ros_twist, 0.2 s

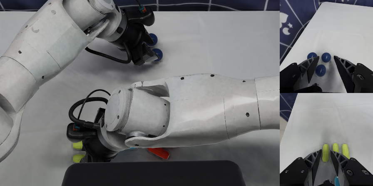R 278 136 34, 0 50 -87, 100 -1 0, 25. L 545 -6 50, 15 -55 -82, -96 -26 0, 43. Camera 4 3 854, 46 2 -89, 1 -100 -2

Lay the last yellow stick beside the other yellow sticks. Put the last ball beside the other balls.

right_twist: {linear: {x: -0.002, y: -0.012, z: 0.035}, angular: {x: 0.00, y: 0.00, z: 0.00}}
right_gripper: {position: 0.024}
left_twist: {linear: {x: -0.009, y: 0.022, z: 0.042}, angular: {x: 0.01, y: 0.02, z: 0.00}}
left_gripper: {position: 0.060}
